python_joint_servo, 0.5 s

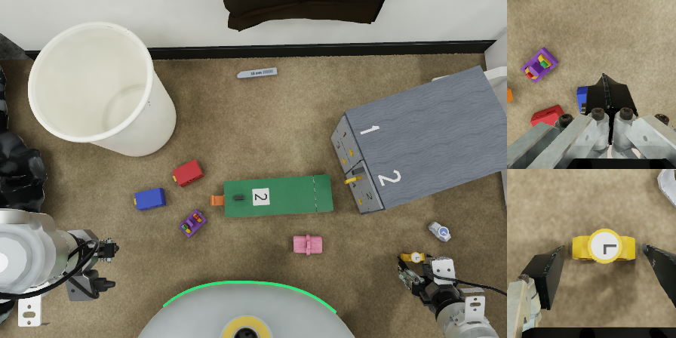R joints -91 63 21 85 25 -19 2, 258 -321 22, 50 4 -87, 9 -100 0, 69. L joints 20 -19 56 -110 57 -28 48, 266 329 190, 1 0 -100, -9 100 0, 0. Camera 306 1 860, 19 8 -98, 3 -100 -7
right.servo_j([-1.591, 1.093, 0.370, 1.489, 0.445, -0.333, 0.031])
right.gripper.move(0.069)
left.servo_j([0.354, -0.323, 0.975, -1.919, 0.993, -0.493, 0.839])
left.gripper.move(0.000)

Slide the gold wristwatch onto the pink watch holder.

right.servo_j([-1.589, 1.092, 0.367, 1.485, 0.440, -0.329, 0.025])
right.gripper.move(0.036)
